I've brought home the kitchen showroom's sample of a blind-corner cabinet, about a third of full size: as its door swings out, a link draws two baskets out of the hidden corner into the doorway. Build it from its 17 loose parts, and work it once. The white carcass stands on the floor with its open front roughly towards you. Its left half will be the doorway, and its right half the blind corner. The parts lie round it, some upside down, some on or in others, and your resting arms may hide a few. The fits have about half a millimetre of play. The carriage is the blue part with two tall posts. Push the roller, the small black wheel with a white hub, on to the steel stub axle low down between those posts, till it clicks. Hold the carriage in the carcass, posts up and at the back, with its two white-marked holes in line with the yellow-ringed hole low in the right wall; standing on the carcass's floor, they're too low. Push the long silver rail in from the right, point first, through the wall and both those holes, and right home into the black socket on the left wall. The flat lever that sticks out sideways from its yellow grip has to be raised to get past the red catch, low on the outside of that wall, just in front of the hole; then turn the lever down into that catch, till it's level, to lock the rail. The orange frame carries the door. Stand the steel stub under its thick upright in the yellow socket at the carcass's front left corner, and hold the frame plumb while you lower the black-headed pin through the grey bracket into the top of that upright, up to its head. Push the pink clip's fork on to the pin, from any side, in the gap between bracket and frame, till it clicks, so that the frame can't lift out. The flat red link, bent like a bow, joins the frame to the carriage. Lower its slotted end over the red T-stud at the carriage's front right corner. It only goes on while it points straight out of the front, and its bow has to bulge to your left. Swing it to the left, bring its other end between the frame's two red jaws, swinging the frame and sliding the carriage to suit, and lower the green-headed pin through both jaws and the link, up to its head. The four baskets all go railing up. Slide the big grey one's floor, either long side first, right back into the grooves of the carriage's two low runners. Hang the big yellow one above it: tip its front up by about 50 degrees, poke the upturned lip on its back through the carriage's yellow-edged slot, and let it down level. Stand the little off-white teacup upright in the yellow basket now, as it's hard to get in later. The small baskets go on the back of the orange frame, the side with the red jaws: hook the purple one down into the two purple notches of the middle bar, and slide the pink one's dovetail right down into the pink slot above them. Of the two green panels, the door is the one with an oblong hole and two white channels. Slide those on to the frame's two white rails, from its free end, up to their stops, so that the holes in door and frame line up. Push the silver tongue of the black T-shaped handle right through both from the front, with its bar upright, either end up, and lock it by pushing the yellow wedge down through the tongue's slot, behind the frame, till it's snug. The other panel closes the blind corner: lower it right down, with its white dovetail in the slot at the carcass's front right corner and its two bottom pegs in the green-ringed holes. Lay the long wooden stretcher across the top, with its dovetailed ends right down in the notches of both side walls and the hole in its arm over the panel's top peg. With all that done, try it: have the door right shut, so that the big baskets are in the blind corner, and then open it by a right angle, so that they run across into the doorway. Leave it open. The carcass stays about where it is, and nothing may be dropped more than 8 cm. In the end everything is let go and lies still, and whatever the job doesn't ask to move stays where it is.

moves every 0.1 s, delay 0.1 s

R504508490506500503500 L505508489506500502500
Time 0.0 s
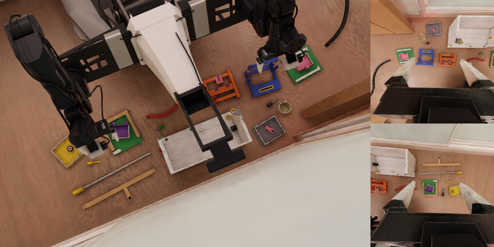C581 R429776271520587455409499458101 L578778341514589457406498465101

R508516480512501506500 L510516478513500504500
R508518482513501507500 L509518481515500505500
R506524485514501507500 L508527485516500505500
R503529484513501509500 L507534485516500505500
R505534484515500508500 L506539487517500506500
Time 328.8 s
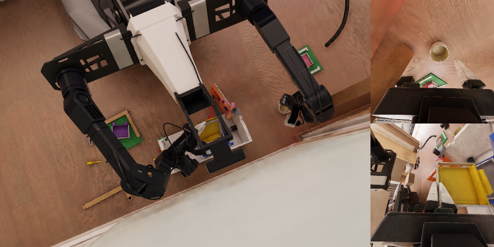C581 R519820297565536567515580442004 L614858321501600500405501530074

R506505497498498495496
R506505498498498496496
R506505498498498496496
R505505498498498496496
R503504498
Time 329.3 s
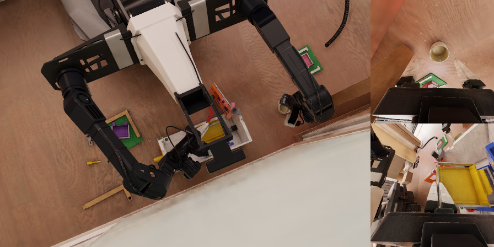C581 R522821295566534567524576439004 L614858321501600500405501530074

R501503499
hold
hold
hold
hold
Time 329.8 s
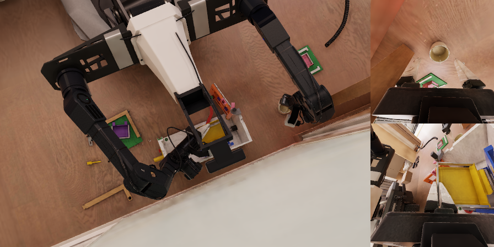C581 R522822295566533568525575439004 L614858321501600500405501530074

hold
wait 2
R501501498
R502501495
R502502493
R502502492500501501496
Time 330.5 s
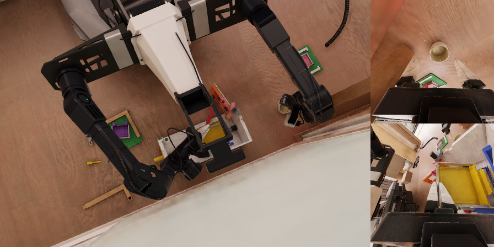C581 R523822294566533568525575439004 L614858321501600500405501530074

R502502493
R502501494
R502500496
hold
hold
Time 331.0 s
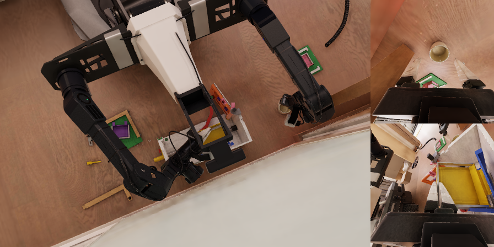C581 R523823291566534567524575439004 L614858321501600500405501530074

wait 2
R500499499
R501498498501500500496
R501497497
R501498497501501499496
R501497496
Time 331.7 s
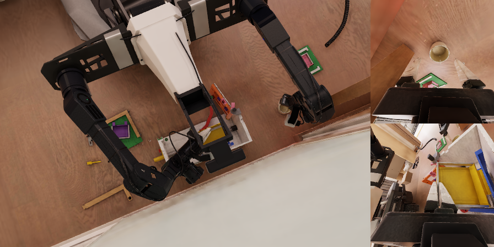C581 R524822291566533568524576440004 L614858321501600500405501530074

R501496495
R502496496
R502496496
R501497497
R501498497
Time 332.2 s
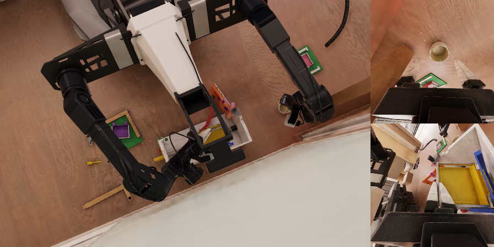C581 R524822290566532568524577441004 L614858321501600500405501530074

R501498497
R501498497
R501498497
R501498497
R501499498
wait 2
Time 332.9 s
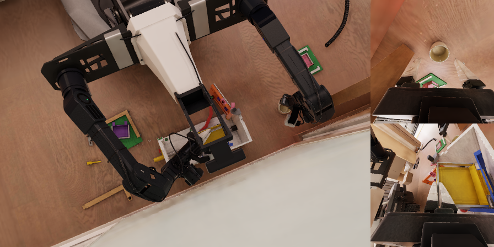C581 R523822290566533568523577440004 L614858321501600500405501530074

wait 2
R501500502
R500500505498500499496
R500500504
R499499502
R500500500
R500501500
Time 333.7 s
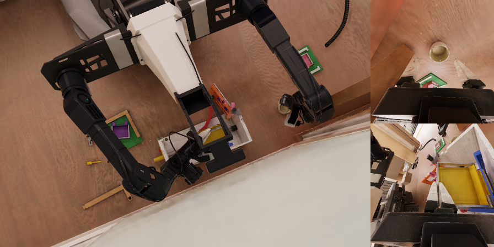C581 R523822290566534567523576439004 L614858321501600500405501530074

R501501501
R502501502
R503500502
R503500503
R501500505
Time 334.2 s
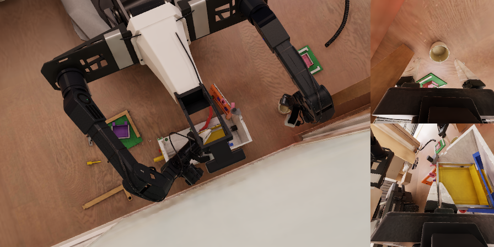C581 R524822289567533567524575439004 L614858321501600500405501530074

R500499505
R499499505
R498498505
R497499504
R497500503
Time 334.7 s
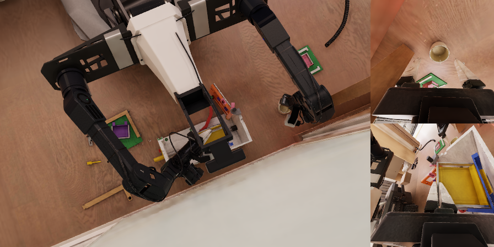C581 R524822289567534566524575438004 L614858321501600500405501530074

R499500503
R501501502
R501500502
R501499501
hold
